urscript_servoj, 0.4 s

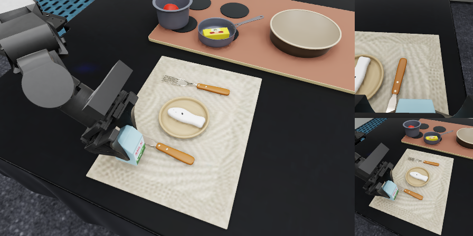R joints -33 144 129 -34 -28 -28, 546 -286 59, 75 7 -65, 10 -99 1, 44. Camera 731 -447 468, -25 52 -82, 92 40 -2
servoj([-0.5833, 2.5074, 2.2592, -0.5889, -0.4939, -0.4956])
rq_move(102)

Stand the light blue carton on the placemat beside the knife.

servoj([-0.5996, 2.5225, 2.1921, -0.4933, -0.4852, -0.4693])
rq_move(255)
